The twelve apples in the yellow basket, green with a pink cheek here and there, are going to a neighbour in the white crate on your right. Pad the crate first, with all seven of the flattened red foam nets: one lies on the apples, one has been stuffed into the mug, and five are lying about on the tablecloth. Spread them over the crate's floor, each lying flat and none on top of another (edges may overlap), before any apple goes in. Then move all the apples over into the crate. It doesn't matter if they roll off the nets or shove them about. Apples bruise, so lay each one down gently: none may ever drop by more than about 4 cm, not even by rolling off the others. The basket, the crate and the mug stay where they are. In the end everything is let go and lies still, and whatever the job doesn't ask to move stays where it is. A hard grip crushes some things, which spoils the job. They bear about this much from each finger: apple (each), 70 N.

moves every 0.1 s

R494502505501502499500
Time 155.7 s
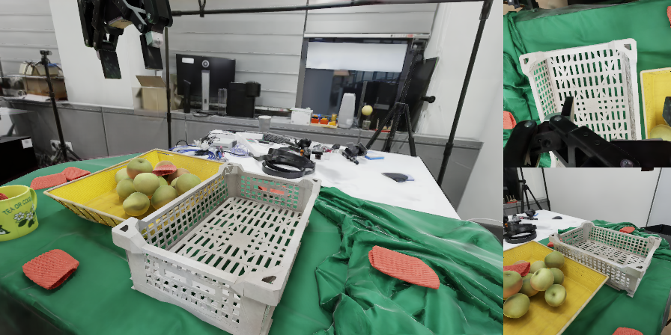C519 R463502337513599490416516552087e406409236

R489505510501503499500
R478509519502506497495
R469512527503509497495
R464514531504510496495
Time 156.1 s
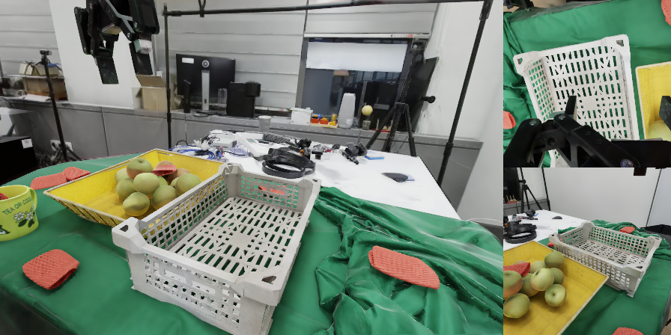C519 R457504342516598491419518556082e406409238

R462515533505511497495
R462515533505511497495
R462515534505512497500
R471510526503509498500
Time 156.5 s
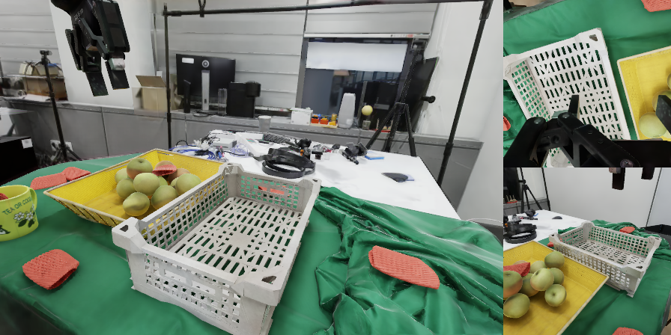C519 R447508350520598493426520564077e406407243

R470509528503509498500
R469510530504510498500
R464511534504512498500
R471509528503509499500
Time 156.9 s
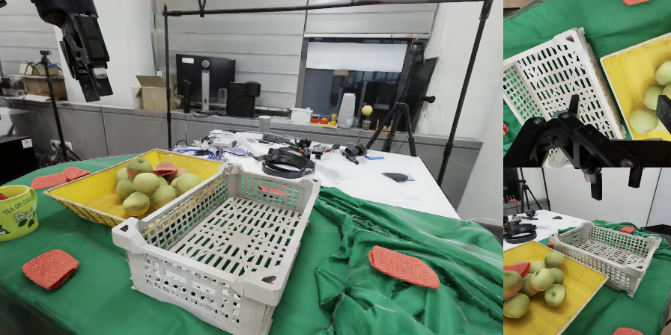C519 R438512357523597494432520571077e407406248

R472510529503509498492
R472510531504510498492
R469512534504511496494
R477509528503509497500
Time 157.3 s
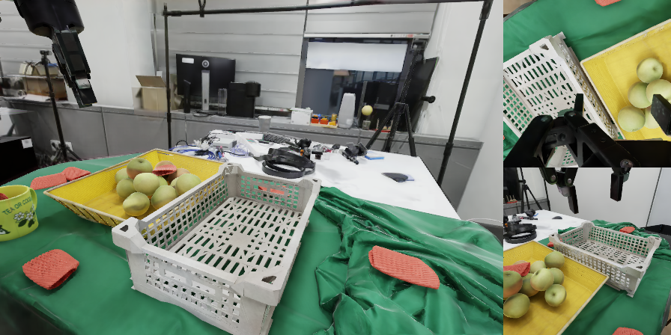C519 R429515364525597496439519577069e408405255

R477509529502508497500
R476510532503508497500
R472511536503509496500
R477510529502507497500
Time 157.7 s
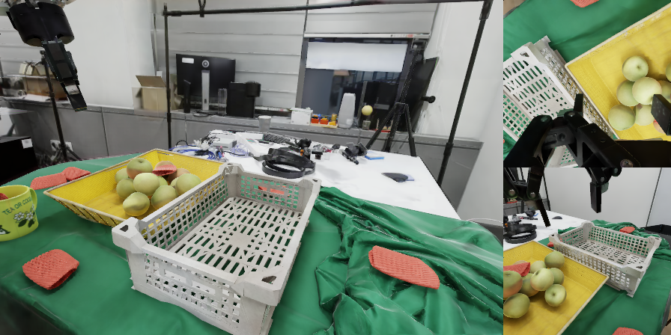C519 R421518371528596496446519582070e410404264

R474511530502507498493
R473511531502508498493
R469512534503509497494
R475509527502507498500
